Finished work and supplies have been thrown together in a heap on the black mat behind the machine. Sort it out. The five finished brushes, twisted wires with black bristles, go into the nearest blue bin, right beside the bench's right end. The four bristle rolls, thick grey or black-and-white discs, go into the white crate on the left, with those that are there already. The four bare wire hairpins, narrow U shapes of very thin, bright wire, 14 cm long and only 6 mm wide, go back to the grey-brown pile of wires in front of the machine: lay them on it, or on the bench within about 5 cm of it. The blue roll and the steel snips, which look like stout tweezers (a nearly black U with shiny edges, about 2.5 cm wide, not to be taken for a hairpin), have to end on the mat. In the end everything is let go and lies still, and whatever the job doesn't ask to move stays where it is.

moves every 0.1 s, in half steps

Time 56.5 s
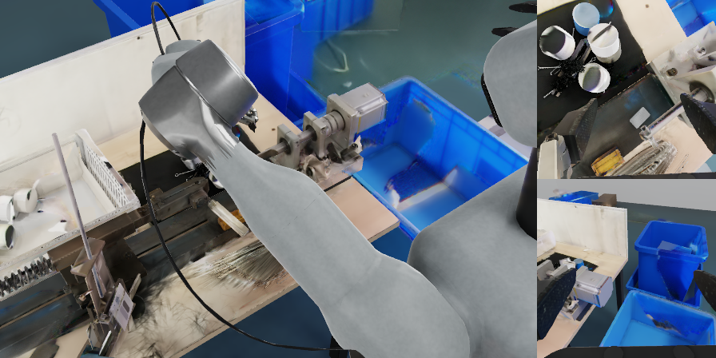C545 R617669524417524551553503585101e708687408 L488723501522588541596472509074e482610389

L471544550505470491500
L472548548504474493500
L474548540503486497500e468570516
L481542532e468572512
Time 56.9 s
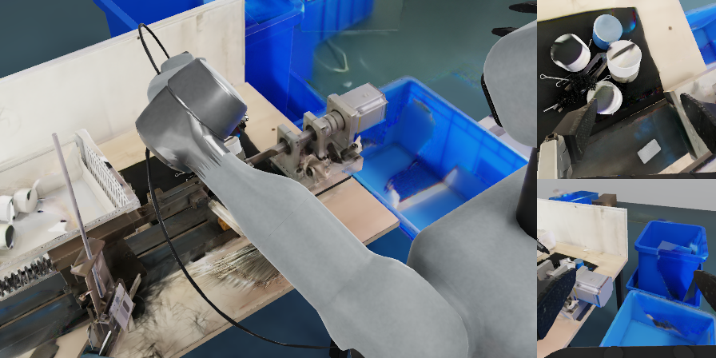C545 R617669524417524551553503585101e708687408 L483732510518587546593469522074e479620394

L486534529
L491520518
L492516512
L492516514e490532506
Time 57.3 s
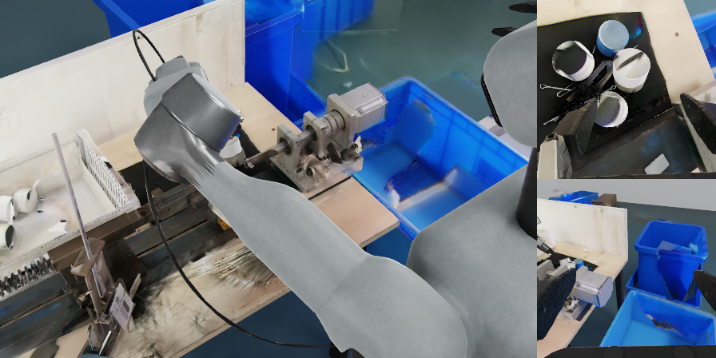C545 R617669524417524551553503585101e708687408 L481736514519586547592468522074e478627396

L492520512e488536505
L493516510
L492514508
L493514509
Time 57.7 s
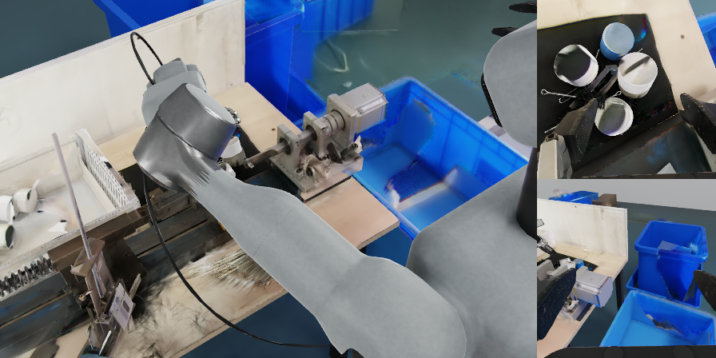C545 R617669524417524551553503585101e708687408 L479738516519586547592468522074e477632397

L495514509
L495514509
L496510505
L500506500e494510498
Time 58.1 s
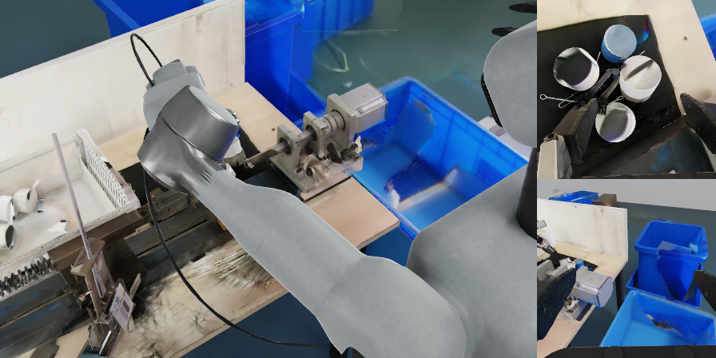C545 R617669524417524551553503585101e708687408 L479740518519586547592468522074e477634398

hold
hold
L499504498
L497504497
